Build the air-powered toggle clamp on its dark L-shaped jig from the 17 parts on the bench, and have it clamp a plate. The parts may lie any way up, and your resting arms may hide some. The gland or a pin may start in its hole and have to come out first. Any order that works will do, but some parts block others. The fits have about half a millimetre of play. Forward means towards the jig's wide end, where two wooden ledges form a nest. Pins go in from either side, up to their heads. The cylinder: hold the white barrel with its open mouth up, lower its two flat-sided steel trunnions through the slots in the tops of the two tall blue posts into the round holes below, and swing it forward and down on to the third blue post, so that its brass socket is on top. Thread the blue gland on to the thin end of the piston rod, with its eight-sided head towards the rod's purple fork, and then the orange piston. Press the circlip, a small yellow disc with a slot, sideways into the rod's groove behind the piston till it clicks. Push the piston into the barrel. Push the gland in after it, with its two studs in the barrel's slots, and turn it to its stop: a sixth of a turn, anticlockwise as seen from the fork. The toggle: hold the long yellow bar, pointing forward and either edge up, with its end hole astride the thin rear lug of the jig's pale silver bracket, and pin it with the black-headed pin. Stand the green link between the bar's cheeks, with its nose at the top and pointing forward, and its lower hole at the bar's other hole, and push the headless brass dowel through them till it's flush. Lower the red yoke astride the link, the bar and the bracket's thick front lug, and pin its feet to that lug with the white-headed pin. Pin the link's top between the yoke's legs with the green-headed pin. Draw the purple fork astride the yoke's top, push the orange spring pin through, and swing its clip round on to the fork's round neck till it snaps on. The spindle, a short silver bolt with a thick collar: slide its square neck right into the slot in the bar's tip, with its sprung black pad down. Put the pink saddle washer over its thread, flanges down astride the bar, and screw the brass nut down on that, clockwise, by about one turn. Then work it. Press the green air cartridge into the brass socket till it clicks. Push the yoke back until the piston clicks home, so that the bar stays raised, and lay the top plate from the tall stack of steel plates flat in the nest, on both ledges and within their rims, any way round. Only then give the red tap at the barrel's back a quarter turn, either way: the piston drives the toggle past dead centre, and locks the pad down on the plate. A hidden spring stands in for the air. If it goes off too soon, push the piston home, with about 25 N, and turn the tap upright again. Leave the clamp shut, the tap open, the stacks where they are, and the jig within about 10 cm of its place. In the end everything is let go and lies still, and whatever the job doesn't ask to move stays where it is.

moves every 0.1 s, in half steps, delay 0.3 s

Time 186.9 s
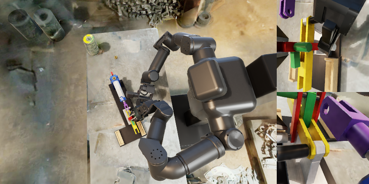C573 R498794296468557424474572565027e556738411 L491767292451586484541506409018e521677231

R513502501497504503500 L500500500500500500505
R515502501496504505500 Le504512491
R515502501497502503500 Le504514489
R516504502497502503500
R513502501496504505500
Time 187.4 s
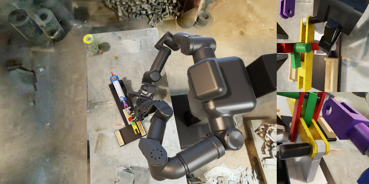C573 R498794297463554424473572564027e558738411 L491767292451586484541506409027e521678230

R517504500497504503500 L497498501
R518502498497502503500 L496498500
R516500497497502503500
R513502499497502501486
R512502496499500497486 Le502508494
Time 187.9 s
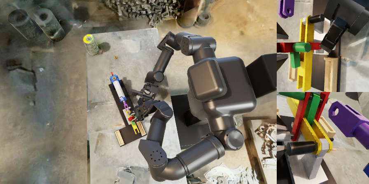C573 R499794298457550425472572563027e562739412 L491768292451586484541506409027e521679229

R510502495501498498490 Le502508494
R510504497501498498495
R510504497501498498495
R510504497501498498495
R510504497501498498505
